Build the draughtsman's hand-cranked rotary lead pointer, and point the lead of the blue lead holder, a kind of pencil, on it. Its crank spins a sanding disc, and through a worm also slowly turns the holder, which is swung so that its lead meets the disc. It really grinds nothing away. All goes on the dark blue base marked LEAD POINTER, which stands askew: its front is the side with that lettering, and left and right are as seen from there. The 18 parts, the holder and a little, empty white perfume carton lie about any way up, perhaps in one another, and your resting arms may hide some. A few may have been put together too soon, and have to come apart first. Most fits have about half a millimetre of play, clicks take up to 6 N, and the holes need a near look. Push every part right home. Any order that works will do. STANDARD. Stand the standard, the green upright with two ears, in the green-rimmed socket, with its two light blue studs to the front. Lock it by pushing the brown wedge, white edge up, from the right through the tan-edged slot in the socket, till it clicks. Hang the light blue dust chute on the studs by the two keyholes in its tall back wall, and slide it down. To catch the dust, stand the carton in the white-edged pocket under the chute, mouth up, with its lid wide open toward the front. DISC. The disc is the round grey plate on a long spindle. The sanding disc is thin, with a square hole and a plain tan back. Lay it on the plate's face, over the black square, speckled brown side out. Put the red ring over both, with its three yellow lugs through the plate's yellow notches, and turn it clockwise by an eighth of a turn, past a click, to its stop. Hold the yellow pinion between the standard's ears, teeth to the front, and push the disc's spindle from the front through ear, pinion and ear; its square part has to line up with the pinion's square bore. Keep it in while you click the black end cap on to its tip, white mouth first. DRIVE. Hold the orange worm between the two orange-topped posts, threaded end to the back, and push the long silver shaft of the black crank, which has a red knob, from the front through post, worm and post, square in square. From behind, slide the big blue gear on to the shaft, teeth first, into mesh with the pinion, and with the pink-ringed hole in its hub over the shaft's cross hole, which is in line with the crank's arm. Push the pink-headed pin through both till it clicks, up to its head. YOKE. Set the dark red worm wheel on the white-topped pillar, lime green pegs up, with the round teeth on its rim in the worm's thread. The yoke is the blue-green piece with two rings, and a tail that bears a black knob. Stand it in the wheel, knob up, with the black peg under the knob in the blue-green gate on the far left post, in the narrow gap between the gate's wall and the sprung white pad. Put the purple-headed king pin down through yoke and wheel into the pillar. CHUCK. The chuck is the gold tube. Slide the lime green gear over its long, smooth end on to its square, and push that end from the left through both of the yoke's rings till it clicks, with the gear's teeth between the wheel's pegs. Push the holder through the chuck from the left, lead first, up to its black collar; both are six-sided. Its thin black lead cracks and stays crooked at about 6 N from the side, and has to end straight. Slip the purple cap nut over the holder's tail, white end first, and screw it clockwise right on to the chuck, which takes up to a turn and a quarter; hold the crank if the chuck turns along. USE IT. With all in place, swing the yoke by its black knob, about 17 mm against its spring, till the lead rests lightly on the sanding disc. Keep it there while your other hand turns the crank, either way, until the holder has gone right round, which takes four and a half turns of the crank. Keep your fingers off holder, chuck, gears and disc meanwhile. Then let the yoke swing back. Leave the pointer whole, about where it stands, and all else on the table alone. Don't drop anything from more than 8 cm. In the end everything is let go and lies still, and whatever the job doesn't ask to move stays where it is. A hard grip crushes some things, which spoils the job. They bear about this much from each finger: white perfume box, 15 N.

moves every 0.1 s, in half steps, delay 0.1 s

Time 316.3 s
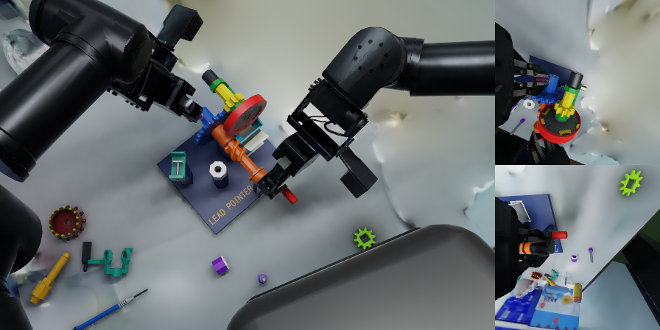C576 R507692285452577458442437449023e601612296 L472686318533595498582471450011e434598256

R496500507
R496498507
R496498507
R496500507
R497500503500500500514
R500502500498500499510
R500500500500500500507
R503502497
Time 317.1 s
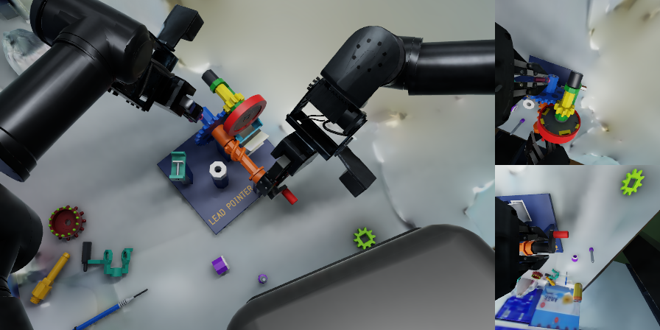C576 R506692285452577458442436449031e600612296 L472686318533595499581471450011e434598256

R513488506
R522476516
R526468522
R525468521
R517482512
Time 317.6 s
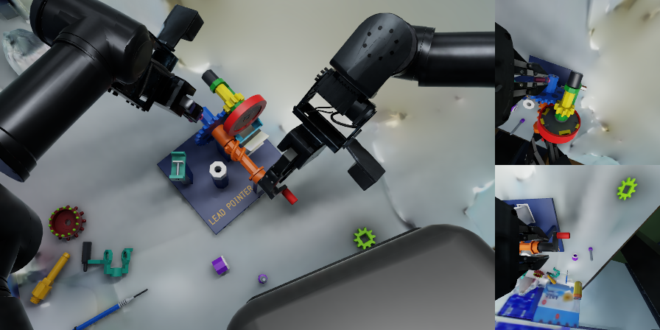C576 R509687287452577458442436449032e603609296 L472686318533595499581471450012e434598256

R509494505
R506502500
R506502500
R506502500
R504502499
hold
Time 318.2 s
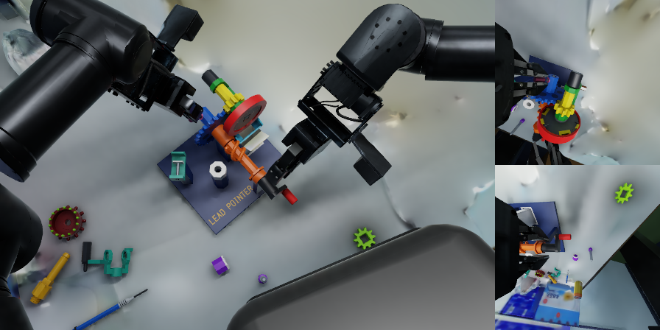C576 R511686289452577458442436449032e604608296 L472686318533595499581471450012e433598256

hold
hold
L499504502509500492490
L497506501518502483490
L496504501513502487490
L497502501506500496490
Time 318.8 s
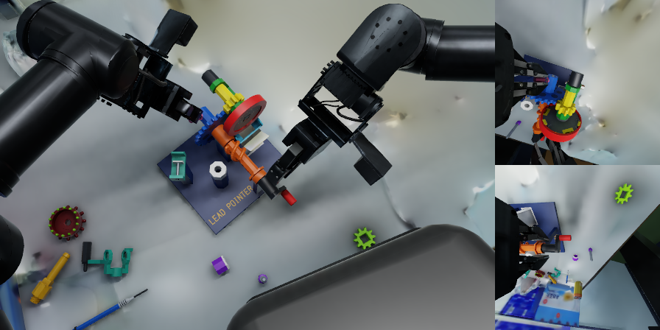C576 R511686289452577458442437449032e604608296 L472686318539592505579469447012e428600252

hold
hold
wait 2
L501502504
L502502505
L504504506
